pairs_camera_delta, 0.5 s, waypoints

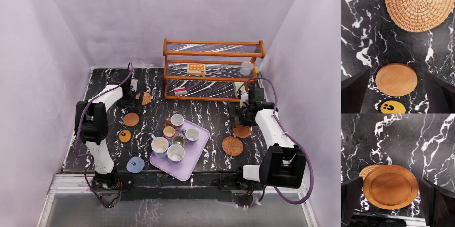R 350 53 939, -2 14 99, 99 -11 3, 84. L -220 -37 1071, 8 17 98, 99 12 -10, 87. Camera 942, -3 -52 -85

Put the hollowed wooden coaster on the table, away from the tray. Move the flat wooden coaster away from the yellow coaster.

R: position x=+105 y=+81 z=-9 rotation rx=-3.6 ry=+13.1 rz=+22.0 grip=-5 | L: position x=+0 y=-2 z=-3 rotation rx=+1.1 ry=+0.1 rz=-0.6 grip=+1
